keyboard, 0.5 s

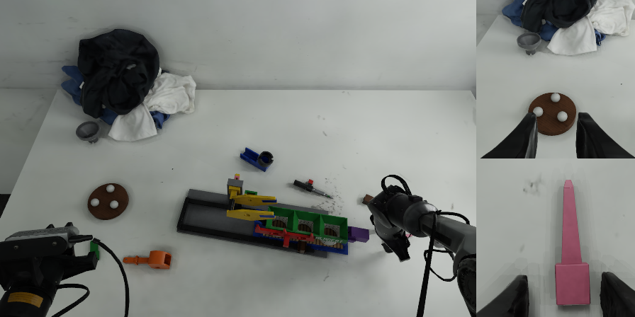R 359 755 300, 34 94 9, 21 2 -98, 40. L -293 519 215, -12 40 91, 99 3 12, 23. Camera 774, 0 82 57, 100 0 0

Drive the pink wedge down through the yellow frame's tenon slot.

R> x30
